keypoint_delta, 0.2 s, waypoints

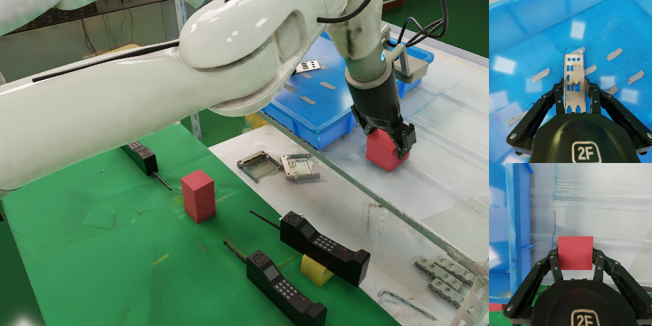R 284 502 657, 41 86 30, 62 -2 -78, 60. L 120 510 1024, 74 66 12, 10 7 -99, 45. Camera 817, 0 64 77, 100 1 0

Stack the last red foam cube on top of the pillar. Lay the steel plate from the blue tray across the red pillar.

R494477495505501488492499511 L491472497496500508501501486
